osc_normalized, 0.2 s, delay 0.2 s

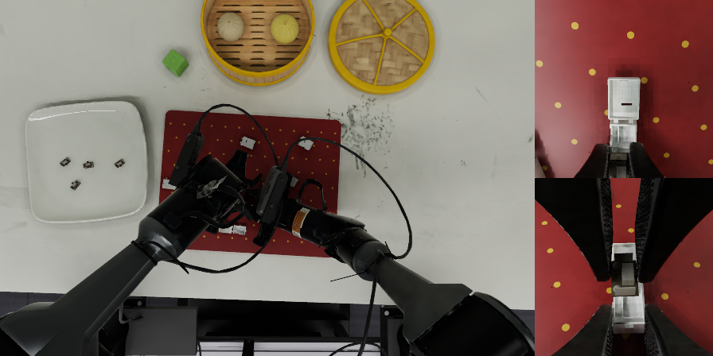R 262 48 16, 28 81 -52, 94 -33 0, 15. L 269 71 51, -3 0 -100, 94 -33 -3, 10. Camera 267 6 696, 5 0 -100, 3 -100 1

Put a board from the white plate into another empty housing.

[0.000, 0.000, 0.000, 0.000, 0.000, 0.000, 1.00, 0.001, 0.003, -0.004, 0.000, 0.000, 0.000, 1.00]
